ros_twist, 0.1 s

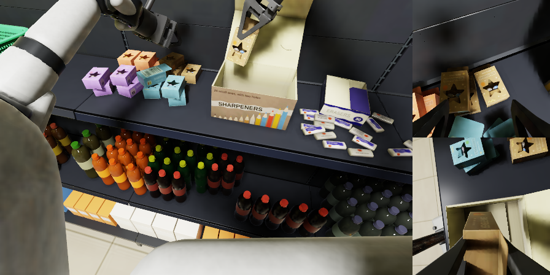R 590 -40 200, 1 51 -86, 89 -40 -22, 28. L 686 154 153, 65 -46 -61, -60 -80 -4, 63. Base. Camera 67 58 386, 69 -1 -73, -1 -100 0

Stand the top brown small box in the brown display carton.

right_twist: {linear: {x: 0.022, y: -0.021, z: -0.018}, angular: {x: -0.29, y: -0.20, z: 0.12}}
right_gripper: {position: 0.025}
left_twist: {linear: {x: 0.093, y: 0.047, z: -0.014}, angular: {x: 0.16, y: 0.29, z: 0.16}}
left_gripper: {position: 0.064}
cmd_vel: {linear: {x: 0.000, y: 0.000}, angular: {z: 0.01}}
